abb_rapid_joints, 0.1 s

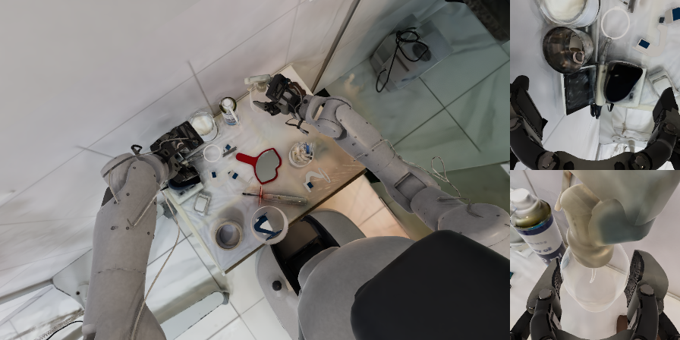R joints -66 -72 75 -92 -66 -14 30, 588 -134 129, 83 47 -31, 49 -87 0, 70. L joints -40 -64 58 -77 10 -41 -11, 541 175 192, 21 -34 -92, -98 -7 -19, 120. Camera 313 74 995, 9 -6 -99, -57 -82 0
T_ROB_R: MoveAbsJ [-66.4,-71.7,74.6,-91.6,-66.5,-13.9,30.0], vmax, fine, tool0;
T_ROB_R: g_MoveTo 70.3;
T_ROB_L: MoveAbsJ [-39.6,-64.0,57.9,-76.8,10.1,-40.8,-10.8], vmax, fine, tool0;
T_ROB_L: g_MoveTo 119.7;

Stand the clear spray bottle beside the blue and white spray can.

T_ROB_R: MoveAbsJ [-66.4,-72.0,74.1,-90.1,-67.1,-14.2,28.4], vmax, fine, tool0;
T_ROB_R: g_MoveTo 50.2;
T_ROB_L: g_MoveTo 120.0;
